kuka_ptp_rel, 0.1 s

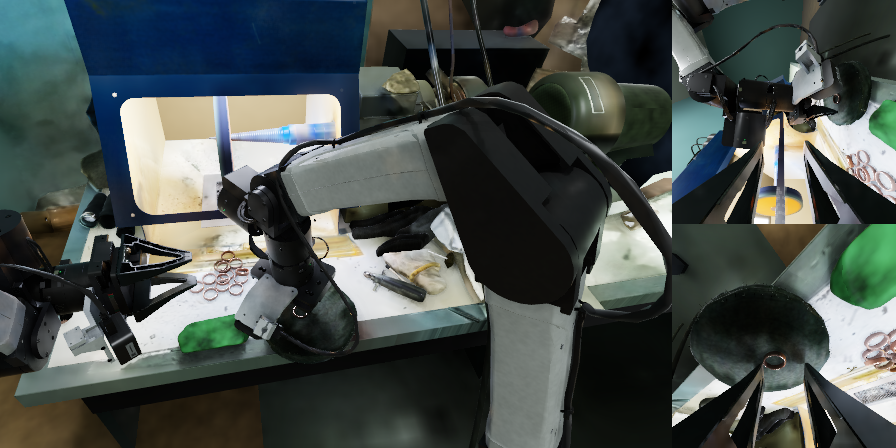R joints 40 110 74 -51 10 -102, 288 -42 43, 14 -10 -99, 61 79 1, 44. L joints 5 101 22 72 88 96, 268 106 151, 13 -99 0, -2 0 -100, 42. Camera -84 3 549, 72 -18 -67, -16 -98 9

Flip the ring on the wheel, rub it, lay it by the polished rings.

R: PTP_REL {A1 -0.08, A2 -0.02, A3 -0.10, A4 -0.01, A5 -0.01, A6 -0.06}
R: GRIP(44.5)
L: GRIP(42.5)
